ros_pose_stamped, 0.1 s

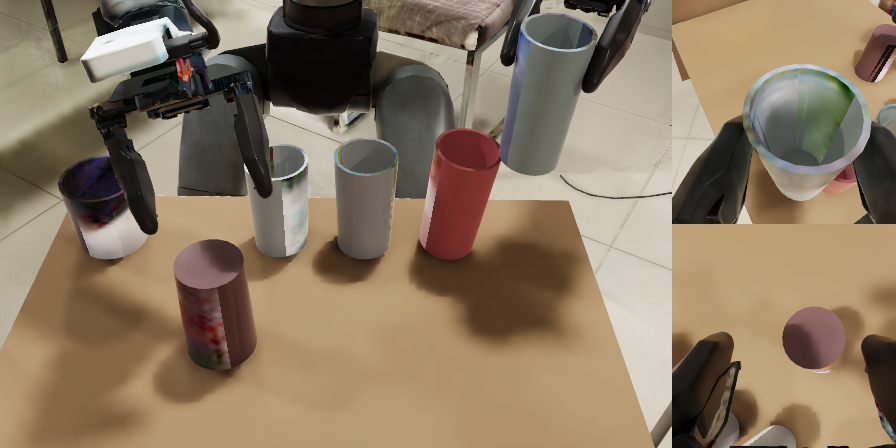R 410 -122 57, 64 21 -74, 3 -97 -24, 71. L 347 135 123, 68 -52 -52, -61 -80 0, 53. Camera 806 -57 374, -75 5 -66, 8 100 -1
right_pose: {position: {x: 0.4098, y: -0.1220, z: 0.0570}, orientation: {x: -0.932, y: 0.026, z: -0.341, w: 0.121}}
right_gripper: {position: 0.0710}
left_pose: {position: {x: 0.3466, y: 0.1351, z: 0.1229}, orientation: {x: 0.826, y: -0.279, z: 0.465, w: 0.156}}
left_gripper: {position: 0.0532}

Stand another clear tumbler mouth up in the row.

right_pose: {position: {x: 0.4067, y: -0.1243, z: 0.0530}, orientation: {x: -0.935, y: 0.009, z: -0.345, w: 0.077}}
right_gripper: {position: 0.0721}
left_pose: {position: {x: 0.3401, y: 0.1503, z: 0.0802}, orientation: {x: 0.847, y: -0.268, z: 0.441, w: 0.131}}
left_gripper: {position: 0.0127}
